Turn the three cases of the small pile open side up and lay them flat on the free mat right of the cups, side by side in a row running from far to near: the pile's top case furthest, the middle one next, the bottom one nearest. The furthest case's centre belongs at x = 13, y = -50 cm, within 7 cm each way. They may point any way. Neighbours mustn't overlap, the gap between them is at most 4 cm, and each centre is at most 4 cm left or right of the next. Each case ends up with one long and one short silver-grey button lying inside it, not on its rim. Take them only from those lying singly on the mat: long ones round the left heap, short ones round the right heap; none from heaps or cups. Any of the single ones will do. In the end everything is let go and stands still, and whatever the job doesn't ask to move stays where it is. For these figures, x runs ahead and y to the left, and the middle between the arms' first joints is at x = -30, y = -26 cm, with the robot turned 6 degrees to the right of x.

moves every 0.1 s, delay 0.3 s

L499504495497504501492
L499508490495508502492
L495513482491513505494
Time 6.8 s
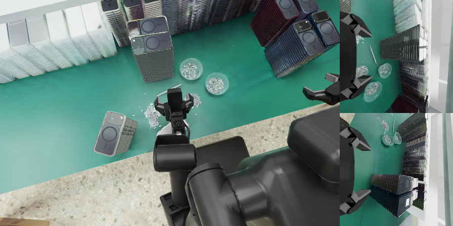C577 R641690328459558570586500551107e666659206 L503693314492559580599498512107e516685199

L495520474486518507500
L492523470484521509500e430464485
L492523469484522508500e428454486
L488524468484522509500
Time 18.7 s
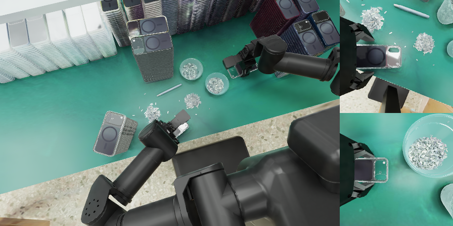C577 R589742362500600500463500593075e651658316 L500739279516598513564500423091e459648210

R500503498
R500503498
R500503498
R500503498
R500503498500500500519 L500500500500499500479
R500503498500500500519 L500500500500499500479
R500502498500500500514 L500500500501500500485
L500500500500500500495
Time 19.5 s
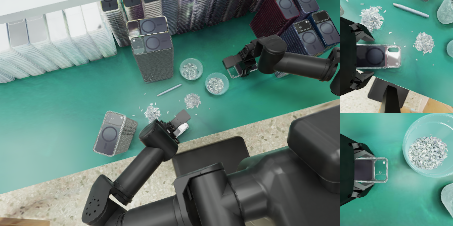C577 R589742362500600500463500593077e651658315 L501739279516598513564500423088e460648210

L500500500500500500495
L500500500500500500495
L500500500500500500505
R499489499 L500489500
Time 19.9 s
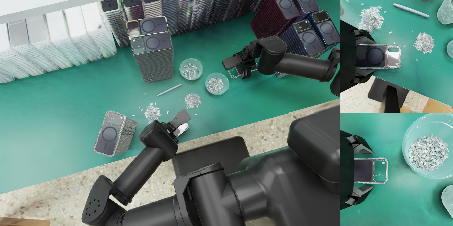C577 R589743362500600500463500593093e651658315 L501739279516598513564500423075e460648210

R499478499 L501478500
R492462490497501507500 L514462509503501494500
R486451479494503513500 L527452515505501489500
R482448471493503517500 L534448520507501486500
R479449465492503519500 L538448522507501485500
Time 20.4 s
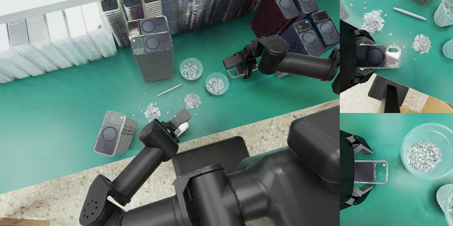C577 R587735359497600497463501593093e655657315 L504731280520597513564497423075e459647210

R479449463491503520500 L540449523509502482500
R478449463490503521500 L541448524510502479500
R479451464489504522500 L537455520510502476500
R480452465489505524500 L535459519512502474500
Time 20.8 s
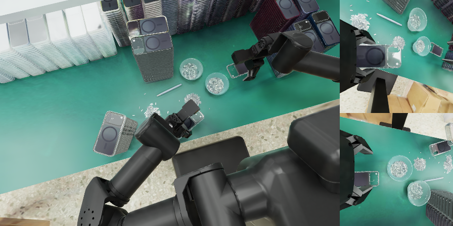C577 R579716346474596487466504594093e664656311 L518712287539590520562491422075e459646208

R483458468488505525500 L529468514510501473500
R484463470487505526500 L526472512509501473500
R485468473487505526500 L523478511509501473500e521522487
R487471476487505525500 L522480510509502473500
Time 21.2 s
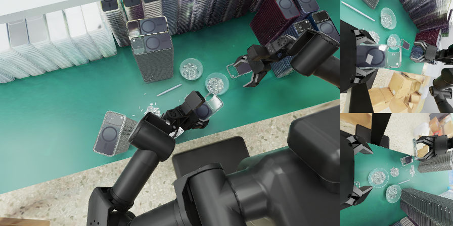C577 R569694329439575473470510595093e670663300 L536691296573561532552482416075e465653203

R489476478487505525500 L520484507508502475500
R490478480487505526500 L518485508508502476500
R491481480486505525500 L514488506507502480500
R491482481486506525500 L511491506506501484500
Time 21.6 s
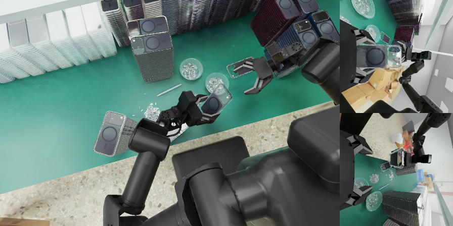C577 R563682319417545467470515594093e670673285 L544683300589528535542476413075e473661198

R487483481487505523500 L508493504504501489500
R483484481487504521500 L506496503502500493500
R477487484491503514500 L503497502501500497500
R473492486495501508500
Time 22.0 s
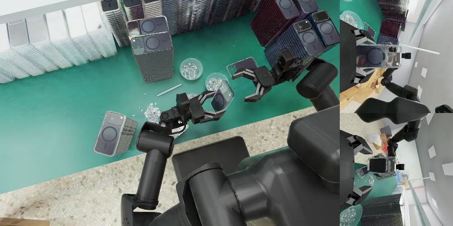C577 R557672309405501468469522592093e664682264 L550678302594498534533474409075e483671199

R478493491499500504500
R485496495
R493498499e503499507
R498498500e505498507
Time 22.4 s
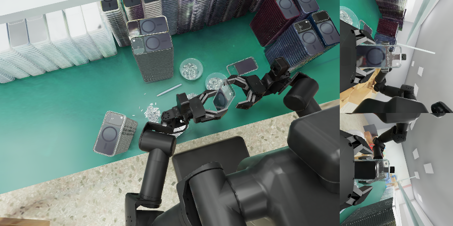C577 R549668304405485471468526591093e657686255 L551677302594496534532474409075e485673199

hold
hold
hold
R500500500500500500475
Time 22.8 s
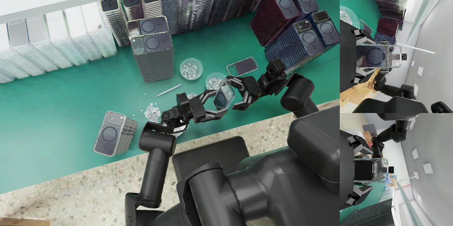C577 R546667303405484472468526591093e656686256 L551677302594495534532474409075e485673199

R500500500500500500475
R500500500500500500483
R500500500500500500494
R500500500500500500494
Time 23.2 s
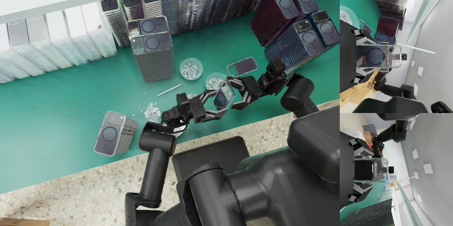C577 R546667303405484472468525591081e656686257 L551677302594495534532474409075e485673199

R500500500500500500494
R500500500500500500504
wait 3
L500500500500500500521
L500500500500500500521
L500500499500500500515
hold
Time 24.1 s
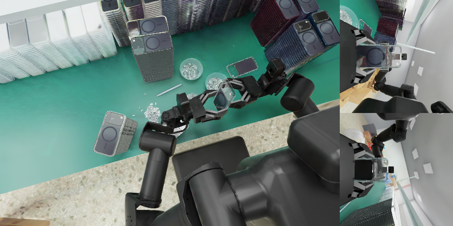C577 R546667303405484472468526591075e656686257 L551677302594495534532474409077e485673199

hold
hold
hold
R510502503 L492501498499500502500
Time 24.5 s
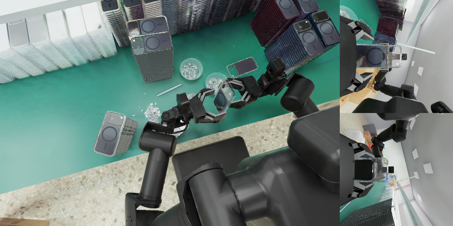C577 R546667303405484472468526591075e657685257 L551677302594495534532474409095e483671199

R520504506501500499500 L485501495499500504500
R529515513505499488500 L483507494496499512500
R534521517510497480500 L485514493492498519500
R528519518514497476500 L486515493492498523500
R520519516514496475500 L486516492492499524500
R516518514514495475500 L485516492491499524500
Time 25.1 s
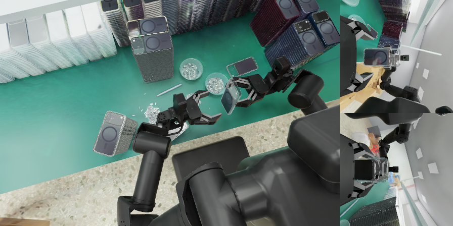C577 R555672306405496469469525592075e663683260 L545679301593509535536474411095e479667198

R516519513514495474500 L485517492491498524500
R517521513515495475500 L482519491492499524500
R518523515515495475500 L479522490492499524500
R520529516513495475500 L474528488492498524500
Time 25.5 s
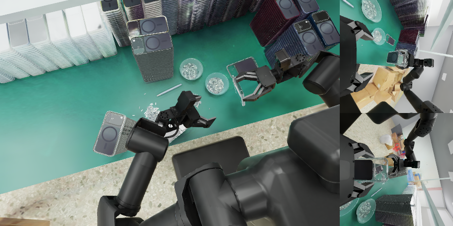C577 R565682313416542467472518594075e674673279 L538689297580550534550477416095e467654200

R522532517513495475500 L472532485491499524500
R526540520513495474500 L467538483491499522500
R527544522513495474500 L465539483493499520500
R530550523512496475500 L464542480493499517500
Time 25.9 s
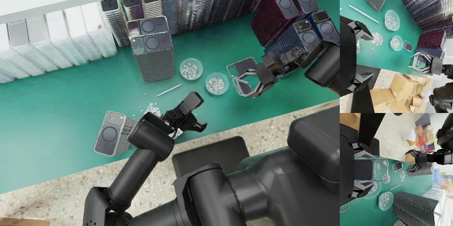C577 R574695320440576474471510595075e676663295 L527701292555579527559486421095e460647205

R531553523512496477500 L465542480493499515500
R530551521510496479500 L468540480493499512500
R527547519508497481500 L473535482495499510500
R521537515506497485500 L477528486496499509500
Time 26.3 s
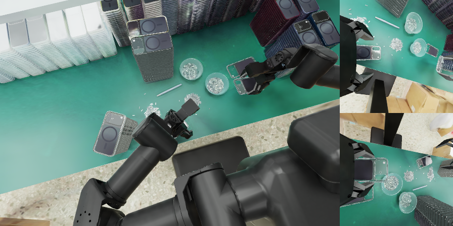C577 R584713329469594486468503595075e674656304 L513715286534592521562495422095e457642208

R517530512505498488500 L483523487496499507500
R510520509504498492500 L488515493498499504500
R506514505502499495500 L492510495498500503500
R502506503 L496506497
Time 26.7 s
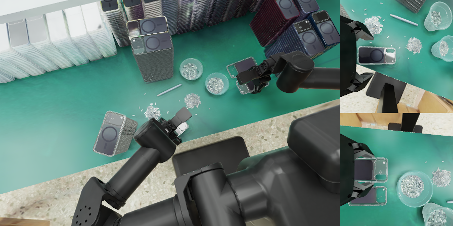C577 R596732338496600498464500593075e670655309 L501729279518597515564500423095e457641209

R499502501 L500502499
R498499501
R498499501
hold
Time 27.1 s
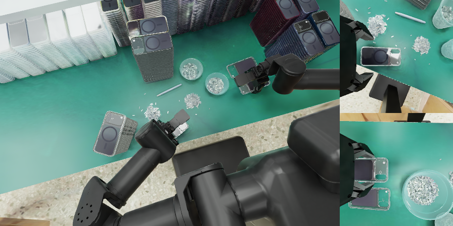C577 R598735339500600499463501593075e668656309 L499732278515598514564501423095e457642209

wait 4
R500506500 L501507500500500499495
R500511500 L502514501500500499495
R501516499 L503520501
R500517499 L504521502500501500500
R501513498 L503516501
R501509498 L502511501
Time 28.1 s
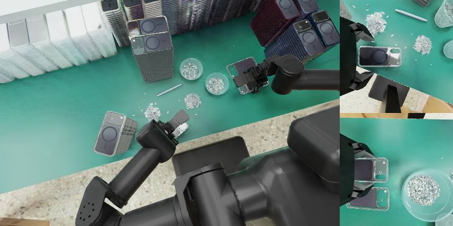C577 R598738339500600500463500593075e667656309 L499736278516598514564500423091e458644209

R500505499 L501505501
R500503499
R500503499
R500502499
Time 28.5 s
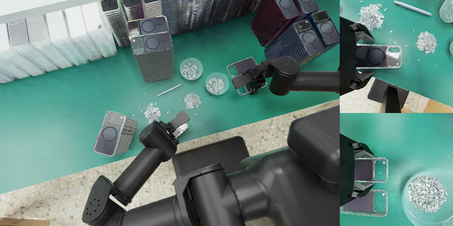C577 R598742339500600500463500593075e666658308 L500742279516598513563500423091e460649210

R500502499
R500502499
R500502499
R500502499
R500502499500500500519 L500500500500501500479
R500502499500500500519 L500500500500501500479
R501502498500500500514 L499500500500500500485
L500500500500500500495
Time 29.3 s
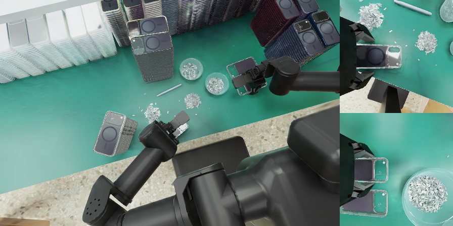C577 R598742339500600500463500593077e666658308 L500742279516598513563500423088e460649210

L499500500500500500495
L499500500500500500495
L500500500500500500505
R500490500 L501489500
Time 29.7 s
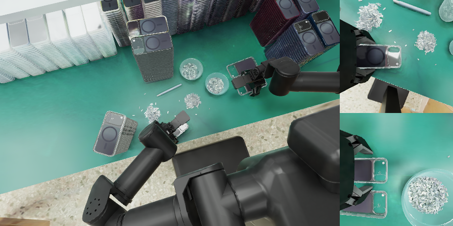C577 R597743339500600500463500593093e667658308 L500742279516598513563500422075e459648210

R500480500 L502478500
R489463495497501507500 L514462509503501495500
R480451487494502513500 L528451515505501489500
R474445484493503518500 L535447520506501486500
R471446479491504520500 L538447522507501485500
R470446478490504521500 L540448523508501482500
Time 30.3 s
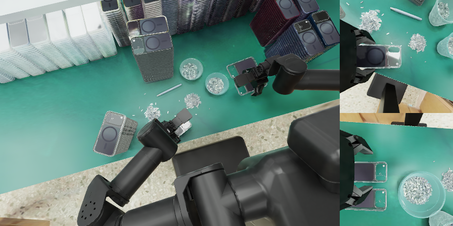C577 R595732336494600496464502593093e669656308 L505731280522596514563497422075e458645210

R470446478490504522500 L540448522509502480500
R472450480490505524500 L537452521510502477500
R473453481489505525500 L536456519511502473500
R476460482487505525500 L530465515510501472500
